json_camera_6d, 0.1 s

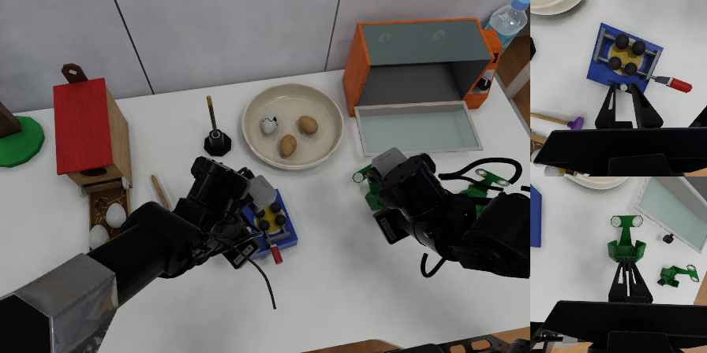R 216 41 630, -4 -16 99, 85 -52 -5, 8. L -33 95 648, 36 13 92, 63 69 -34, 27. Camera 673, 0 -45 -89
{"right": {"position": [0.216, 0.041, 0.630], "rotation": [-0.518, -0.841, -0.154, 0.855, -0.517, -0.051], "gripper": 0.008}, "left": {"position": [-0.033, 0.095, 0.648], "rotation": [0.684, -0.709, -0.170, 0.635, 0.694, -0.340], "gripper": 0.027}}

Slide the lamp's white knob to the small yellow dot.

{"right": {"position": [0.214, 0.057, 0.635], "rotation": [-0.360, -0.869, -0.339, 0.933, -0.341, -0.116], "gripper": 0.000}, "left": {"position": [-0.032, 0.096, 0.648], "rotation": [0.685, -0.708, -0.173, 0.628, 0.693, -0.354], "gripper": 0.028}}
